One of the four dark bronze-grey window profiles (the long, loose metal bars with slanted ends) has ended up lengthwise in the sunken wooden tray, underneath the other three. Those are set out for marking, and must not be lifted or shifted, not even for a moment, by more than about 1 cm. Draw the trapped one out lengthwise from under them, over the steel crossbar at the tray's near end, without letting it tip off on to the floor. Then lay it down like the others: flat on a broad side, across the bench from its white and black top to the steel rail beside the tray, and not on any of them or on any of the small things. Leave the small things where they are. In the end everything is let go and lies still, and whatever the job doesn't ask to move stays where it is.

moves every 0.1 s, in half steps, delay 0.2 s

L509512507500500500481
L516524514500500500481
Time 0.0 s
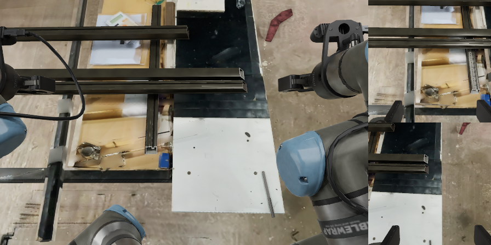C561 R566645353498588548600500504087 L413647353502589546600497502087

L535550529498500500483
L544564536496500500500
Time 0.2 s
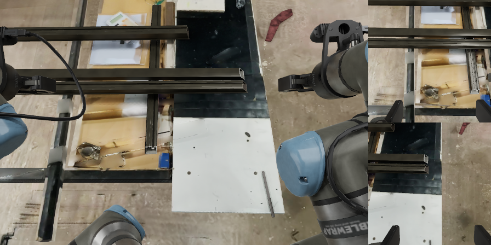C561 R566645353498588548600500504087 L414649354502589547600497502071

L560586548490500501500
L566596553486500500500
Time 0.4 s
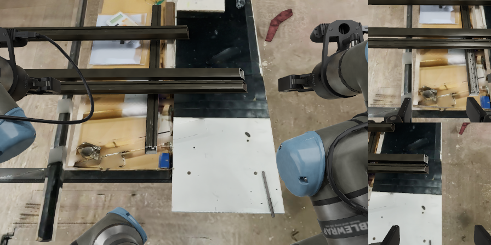C561 R566645353498588548600500504087 L418654357502589546600497502069

L573608560480502501500
L573610558478502501500
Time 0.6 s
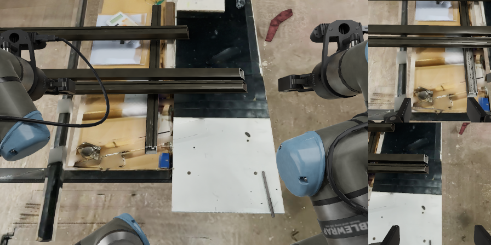C561 R566645353498588548600500504087 L424663362502591542600497502069

L575610560476502501500
L573612558474500501500
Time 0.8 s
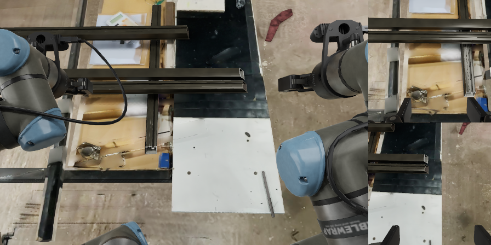C561 R566645353498588548600500504087 L431673368502593536600498501069

L571610557474500501500
L571610557473500503500
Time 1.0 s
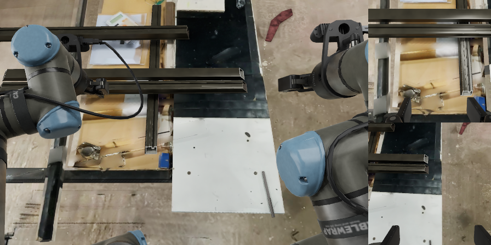C561 R566645353498588548600500504087 L437683373502596528600498501069

L569612557476500501500
L569614557476502501500
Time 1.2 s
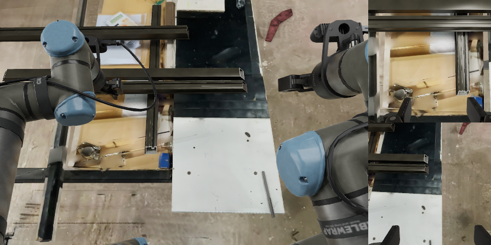C561 R566645353498588548600500504087 L444693378501598519600498502069

L566616553478502501500
L566616553480502501500
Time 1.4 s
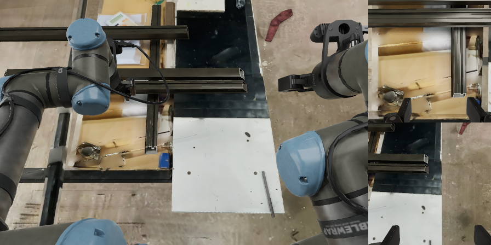C561 R566645353498588548600500504087 L450704383501599512600499501069

L560620550486500502500
L557622547490500501500
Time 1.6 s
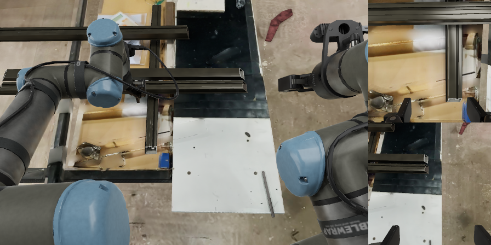C561 R566645353498588548600500504087 L456714387501600505600499501069

L547620540
L542616536
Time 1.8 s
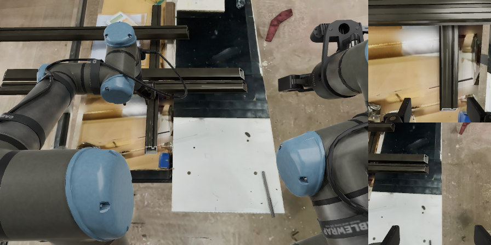C561 R566645353498588548600500504087 L461726392500600501600500501069

L529600524
L522586517
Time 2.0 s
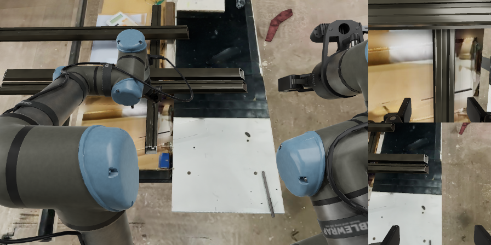C561 R566645353498588548600500504087 L465736395500600500600500501069

L511564507
L508552503
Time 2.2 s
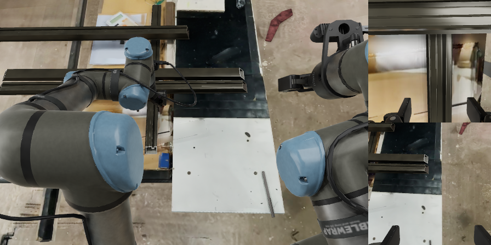C561 R566645353498588548600500504087 L467744397500600501600500501069

L502528498
L502512498
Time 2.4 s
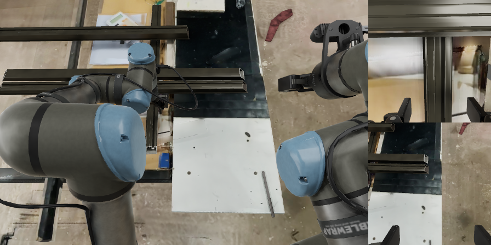C561 R566645353498588548600500504087 L468749398500600500600500501069

hold
hold
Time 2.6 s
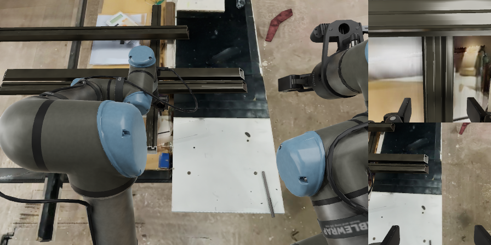C561 R566645353498588548600500504087 L468751397500600500600500501069

hold
L502516498
L502532498
L502544496
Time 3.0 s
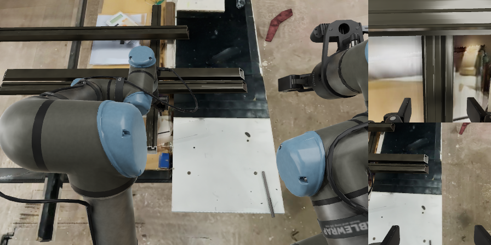C561 R566645353498588548600500504087 L468751397500600500600500501069

L502544496
L502536498
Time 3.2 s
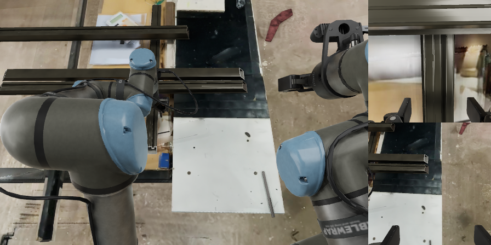C561 R566645353498588548600500504087 L468755397500600500600500501069

L502530500
L500516500
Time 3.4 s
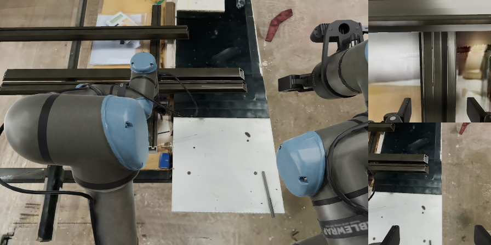C561 R566645353498588548600500504087 L468759397500600500600500501069

L500508498
hold
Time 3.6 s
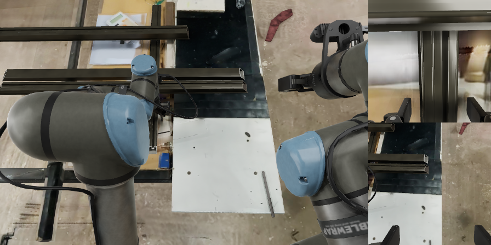C561 R566645353498588548600500504087 L468760397500600500600500501069

hold
hold
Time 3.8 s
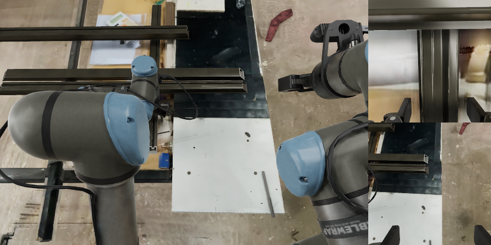C561 R566645353498588548600500504087 L468761397500600500600500501069

L500500500500500500460
L500500500500500500460
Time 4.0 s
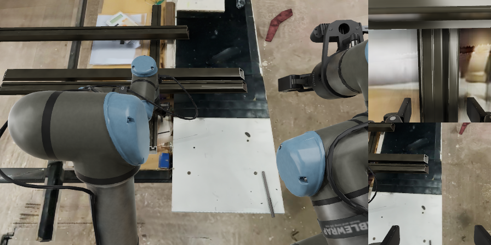C561 R566645353498588548600500504087 L468761397500600500600500501069

L500500500500500500460
L500500500500500500460
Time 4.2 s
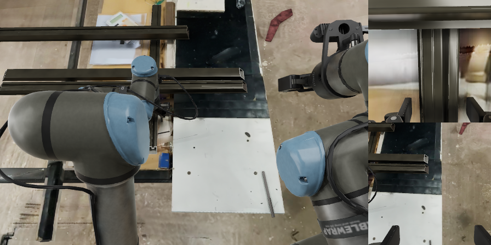C561 R566645353498588548600500504087 L468761397500600500600500501053

L500500498500500500460
L500500498500500500460
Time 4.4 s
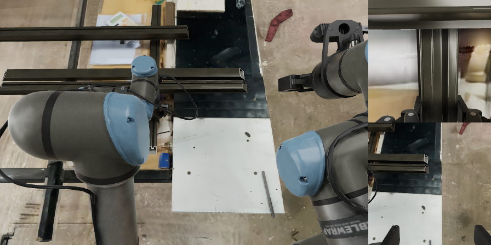C561 R566645353498588548600500504087 L468761397500600500600500501041

L500500498500500500460
hold
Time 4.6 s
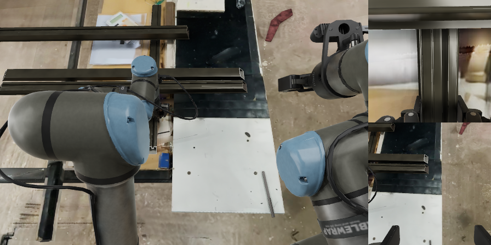C561 R566645353498588548600500504087 L468761397500600500600500501041

L501488494496500500490
L501476492
L501466476494500501490
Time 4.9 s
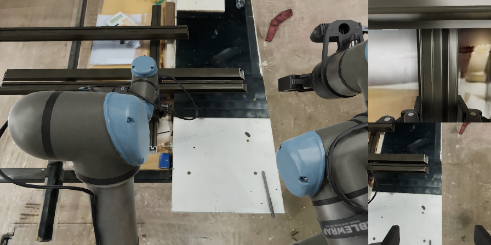C561 R566645353498588548600500504087 L468761396500600500600500501041

L499464462496500501490
L501474432
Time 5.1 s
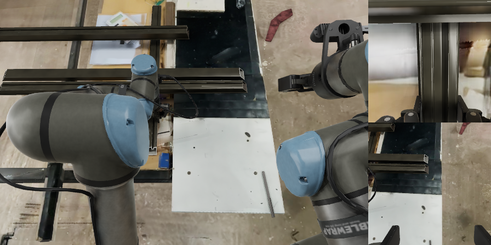C561 R566645353498588548600500504087 L469758395500600498600500501041

L500486417
L501494399
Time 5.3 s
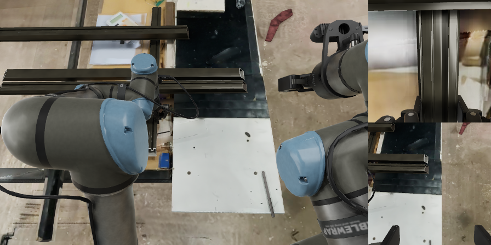C561 R566645353498588548600500504087 L468755389500600496600500501041

L499496393
L500496387
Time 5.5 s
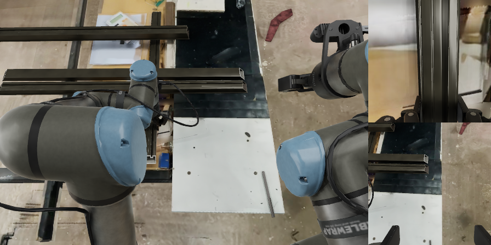C561 R566645353498588548600500504087 L468755381500600496600500501041

L502498389
L502498389
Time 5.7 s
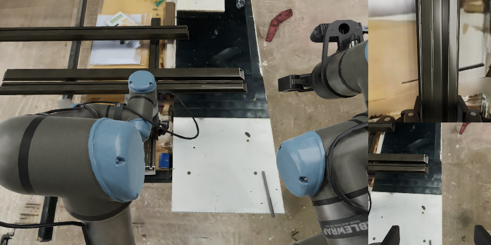C561 R566645353498588548600500504087 L468755370500600496600500501041

L502498387
L501498395
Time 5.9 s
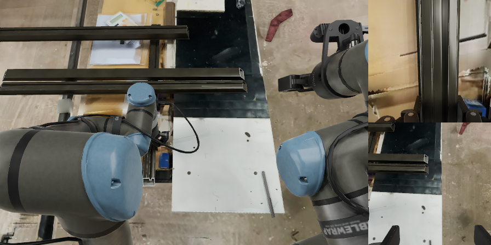C561 R566645353498588548600500504087 L469755360500600496600500501041

L502500404
L502502422
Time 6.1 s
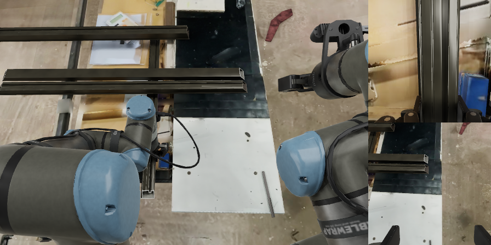C561 R566645353498588548600500504087 L469755349500600496600500501041

L501504432
L500502454
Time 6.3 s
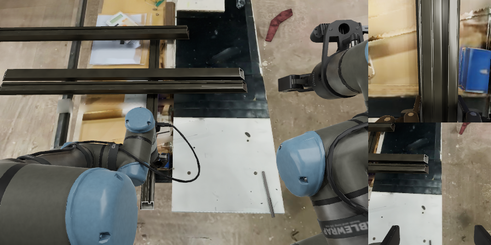C561 R566645353498588548600500504087 L469755341500600496600500501041

L500500466
L502498484
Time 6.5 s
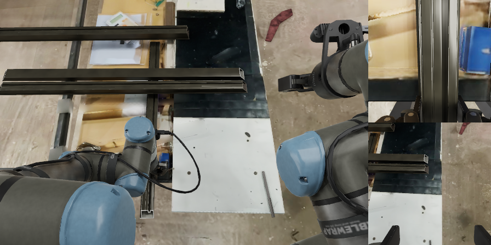C561 R566645353498588548600500504087 L469755336500600496600500501041

L501498494
hold
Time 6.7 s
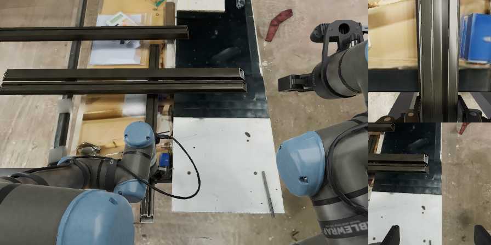C561 R566645353498588548600500504087 L469755334500600496600500501041

hold
hold
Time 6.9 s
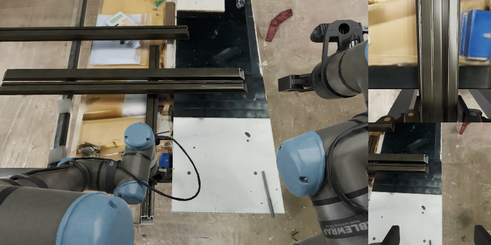C561 R566645353498588548600500504087 L469755334500600496600500501041

L500498502502500500526
L500500502500500500526
L500500502500500500526
